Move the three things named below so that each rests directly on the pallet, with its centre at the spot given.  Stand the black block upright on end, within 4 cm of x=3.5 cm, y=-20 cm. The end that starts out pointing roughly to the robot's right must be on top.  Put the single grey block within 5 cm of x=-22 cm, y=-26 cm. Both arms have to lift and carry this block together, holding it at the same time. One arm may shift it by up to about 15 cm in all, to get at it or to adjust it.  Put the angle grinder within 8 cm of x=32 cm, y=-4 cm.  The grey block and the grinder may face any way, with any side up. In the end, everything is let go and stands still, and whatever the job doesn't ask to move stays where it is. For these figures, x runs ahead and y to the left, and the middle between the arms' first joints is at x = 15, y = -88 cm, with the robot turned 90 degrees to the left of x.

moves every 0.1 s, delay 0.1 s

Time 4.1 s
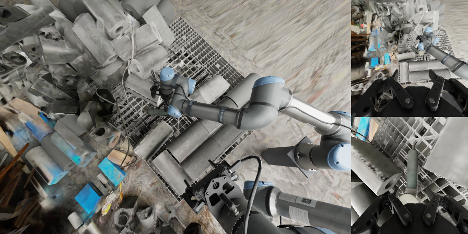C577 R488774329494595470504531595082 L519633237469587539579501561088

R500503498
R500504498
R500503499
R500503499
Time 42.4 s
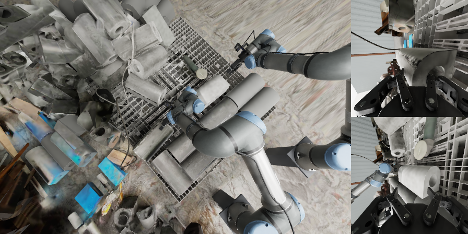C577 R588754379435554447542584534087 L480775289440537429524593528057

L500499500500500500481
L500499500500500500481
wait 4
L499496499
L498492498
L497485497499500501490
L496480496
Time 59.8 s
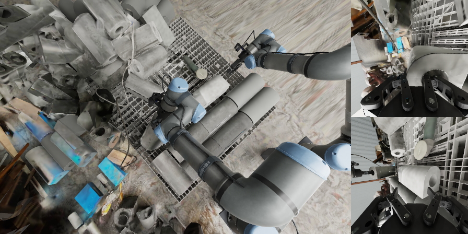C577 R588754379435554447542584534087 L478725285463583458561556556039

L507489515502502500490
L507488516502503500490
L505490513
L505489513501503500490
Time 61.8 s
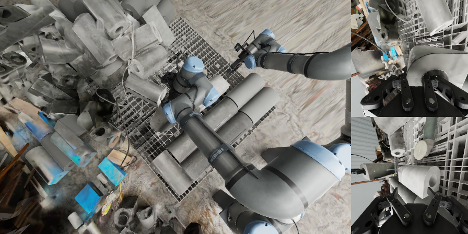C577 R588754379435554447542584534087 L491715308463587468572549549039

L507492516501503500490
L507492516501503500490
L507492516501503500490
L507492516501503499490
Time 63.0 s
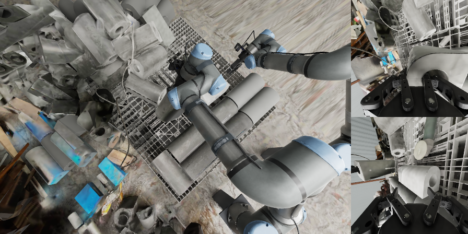C577 R588754379435554447542584534087 L499711323463589473578546542039

L505494512
L504494512501502500490
L503494512501502500490
L505493517501503500490
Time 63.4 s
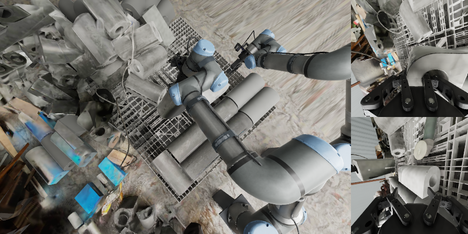C577 R588754379435554447542584534087 L501709328463589475580544540039

L507494517501504500490
L506494517501504500490
L507494517501503500490
L506494517501503501490
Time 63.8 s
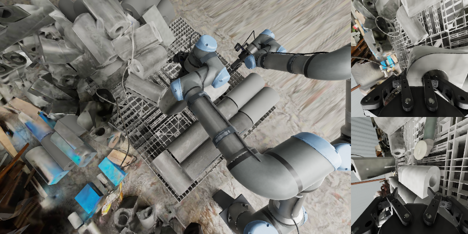C577 R588754379435554447542584534087 L503709333463590477582544537039

L504495512
L503495512501503500490
L503495514
L505495518501503500490
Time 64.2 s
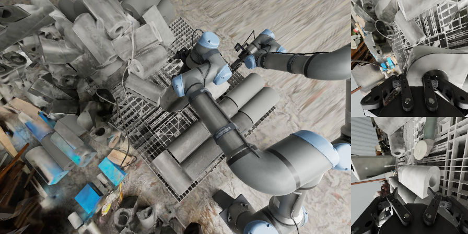C577 R588754379435554447542584534087 L505708337462590478583543535039

L506496517501504501490
L505496517501504501490
L505496518501504500490
L505495518501503500490
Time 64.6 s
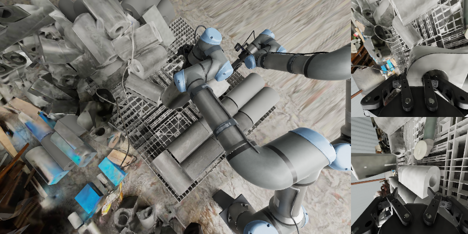C577 R588754379435554447542584534087 L507708342462590480585543531039

L504495512
L504496512500502501490
L503497514500503501490
L504498518501504501490
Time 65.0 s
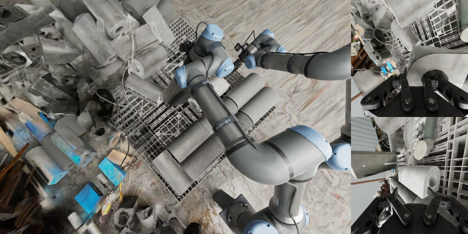C577 R588754379435554447542584534087 L508708347462590481586543529039

L504498517501504500490
L504498518501503500490
L504498518501503500490
L505498518501503501490
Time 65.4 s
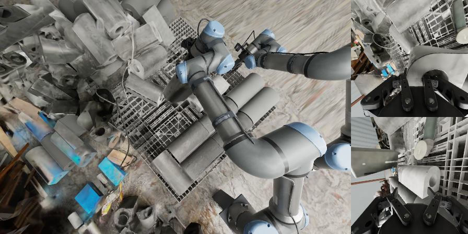C577 R588754379435554447542584534087 L510709353461591483587542525039

L503497512
L503498513501503501490
L502500513
L503501518501503500490
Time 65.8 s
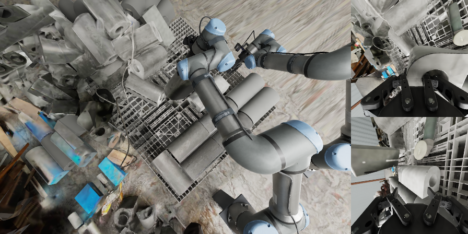C577 R588754379435554447542584534087 L511710357461590484588542522039

L504500518501503500490
L503501517501503500490
L504501517501503500490
L503500513
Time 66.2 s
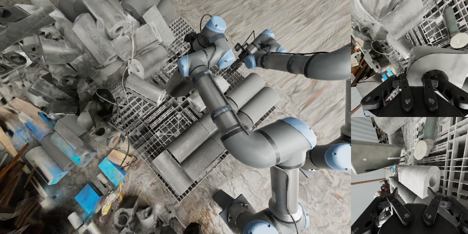C577 R588754379435554447542584534087 L512713363461591486589542519039

L503501513501502500490
L502503513501502500490
L502505516
L503505515501503500490
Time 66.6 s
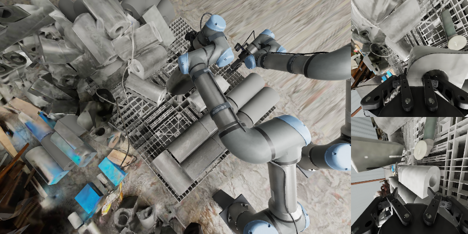C577 R588754379435554447542584534087 L513715367461591486590541518039

L503505515
L502503513501502499490
L502504513
L501506511501501499490
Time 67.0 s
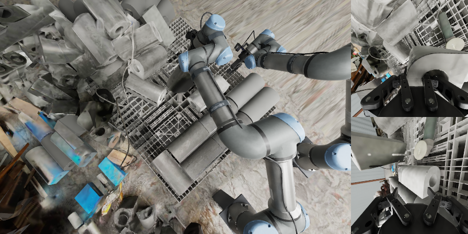C577 R588754379435554447542584534087 L514718372462592488591539515039

L501508512
L502508513501502499490
L502506512
L502507511
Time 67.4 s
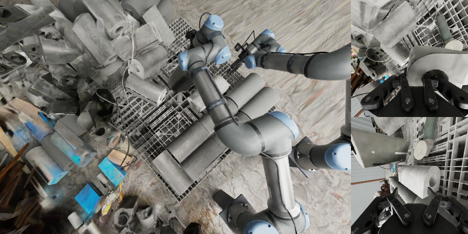C577 R588754379435554447542584534087 L514723375463592488591538514039

L501507510501501500490
L501508511
L501507509501501499490
L500503508
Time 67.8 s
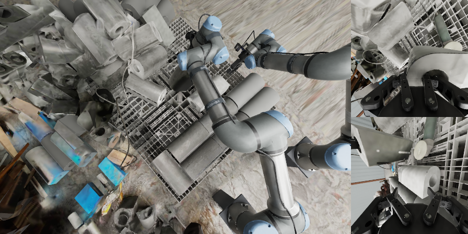C577 R588754379435554447542584534087 L515727378464593489592537513039

L501502507
L500502506
L500503507501501500490
L501503506
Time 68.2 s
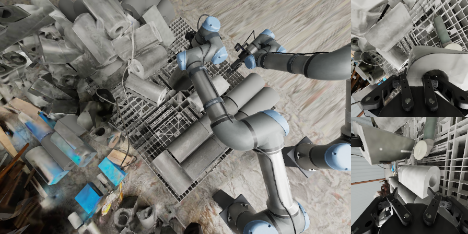C577 R588754379435554447542584534087 L515730380465593489592537513039

L501502507
L500500505
L501499504
L500499503
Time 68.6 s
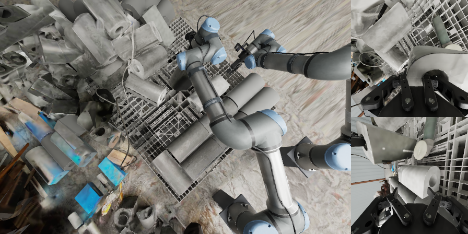C577 R588754379435554447542584534087 L515733381465593489592536513039

L500500503
L500500503
L500499502
L500500502
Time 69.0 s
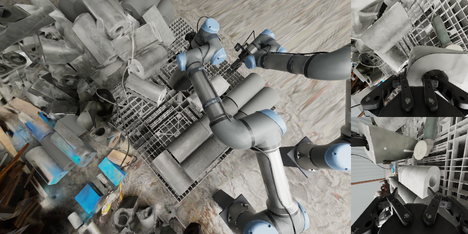C577 R588754379435554447542584534087 L515734381465593489592536513039

L500499502
L500497503
L500497502
L500498502
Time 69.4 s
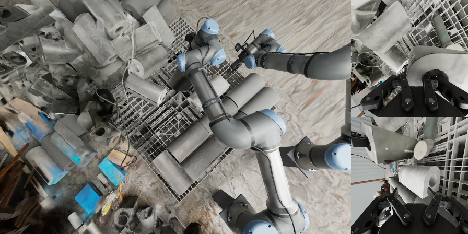C577 R588754379435554447542584534087 L515736381465593489592536513039

L500498502
L500496503
L500497503
L500497502
L500498502
L500499502
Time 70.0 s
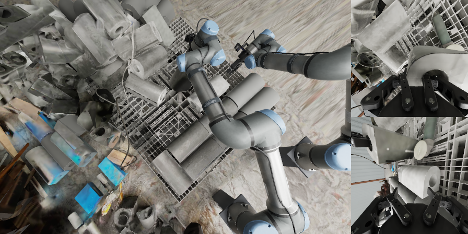C577 R588754379435554447542584534087 L515737381465593489592536513039

L500498502
L500499502
L500500502
L500501502
L500501502
L500501502501500500514
L501501502
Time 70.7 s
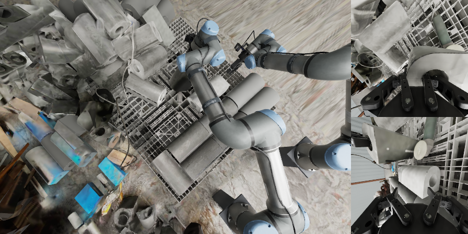C577 R588754379435554447542584534087 L515737381465593489592536513039

L501501502
hold
L501502499500500499489
L501502500500500499489
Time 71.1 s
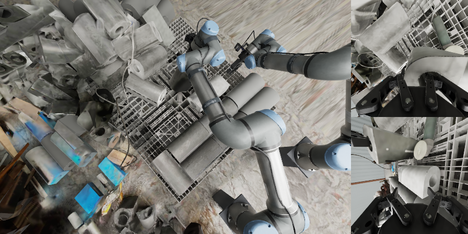C577 R588754379435554447542584534087 L515737382465593490592536513052

L501501499500500500489
hold
hold
hold
